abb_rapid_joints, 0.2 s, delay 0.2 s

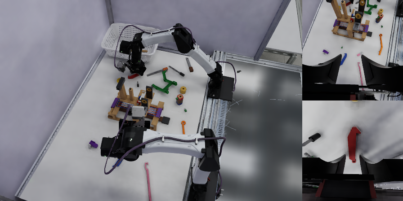R joints 4 138 117 -63 -6 -45, 471 -273 17, 11 13 -99, 76 -65 0, 42. L joints 12 92 94 -88 59 88, 308 239 257, 22 -83 -51, -97 -23 -4, 61. Camera 126 621 1074, 16 -55 -82, -96 -28 -1
T_ROB_R: MoveAbsJ [4.4,137.7,117.1,-63.0,-6.3,-44.8], vmax, fine, tool0;
T_ROB_R: g_MoveTo 42.4;
T_ROB_L: MoveAbsJ [11.7,92.2,94.1,-88.4,58.9,88.1], vmax, fine, tool0;
T_ROB_L: g_MoveTo 61.3;

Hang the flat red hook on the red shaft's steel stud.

T_ROB_R: MoveAbsJ [4.5,137.7,117.1,-63.0,-6.3,-44.8], vmax, fine, tool0;
T_ROB_R: g_MoveTo 0.0;
T_ROB_L: g_MoveTo 60.4;
